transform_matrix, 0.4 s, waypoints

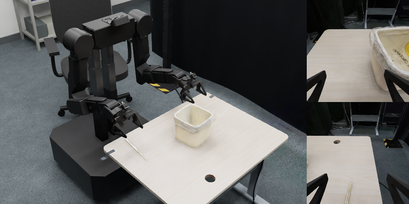R 447 -214 166, 94 4 -33, 4 -100 -1, 99. L 442 248 148, 93 5 -37, 4 -100 -3, 99. Camera 1507 -1031 1245, -62 55 -56, 66 75 0
right matrix: 0.333 0.044 0.942 0.447 0.007 -0.999 0.044 -0.214 0.943 -0.008 -0.333 0.166; gripper: 0.099
left matrix: 0.374 0.040 0.926 0.442 -0.013 -0.999 0.048 0.248 0.927 -0.030 -0.373 0.148; gripper: 0.099

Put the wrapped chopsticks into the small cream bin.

right matrix: 0.465 0.020 0.885 0.455 -0.006 -1.000 0.026 -0.206 0.885 -0.018 -0.465 0.163; gripper: 0.091
left matrix: 0.374 0.040 0.926 0.441 -0.013 -0.999 0.048 0.249 0.927 -0.030 -0.373 0.146
